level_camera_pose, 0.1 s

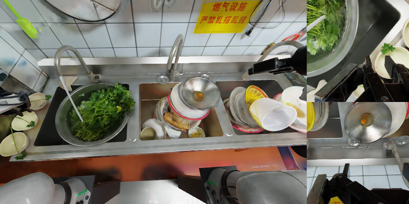R 384 303 302, -5 86 51, -100 -1 -7, 88. L -577 527 240, -8 100 2, -77 -5 -64, 30. Camera 937, 3 87 50, 100 -3 0
R596576325495586551400499493088 L356632310492600502423495436030

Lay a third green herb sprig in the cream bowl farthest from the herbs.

L356633309492600502423495436030
